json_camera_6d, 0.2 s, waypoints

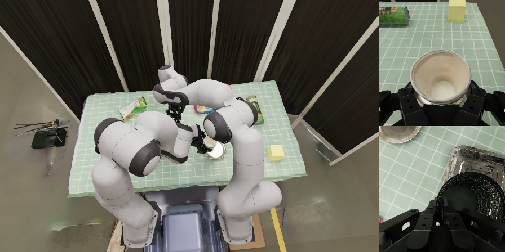R -67 -53 1300, 17 74 65, -87 42 -25, 6. L 111 102 1228, 77 25 59, 10 86 -50, 64. Camera 1234, -1 -50 -86
{"right": {"position": [-0.067, -0.053, 1.300], "rotation": [0.459, 0.526, -0.716, -0.872, 0.423, -0.247], "gripper": 0.006}, "left": {"position": [0.111, 0.102, 1.228], "rotation": [0.634, -0.445, -0.632, 0.104, 0.859, -0.501], "gripper": 0.064}}

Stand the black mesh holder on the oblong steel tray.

{"right": {"position": [-0.081, -0.050, 1.298], "rotation": [0.481, 0.517, -0.708, -0.858, 0.445, -0.258], "gripper": 0.000}, "left": {"position": [0.124, 0.099, 1.233], "rotation": [0.636, -0.445, -0.631, 0.102, 0.858, -0.503], "gripper": 0.064}}
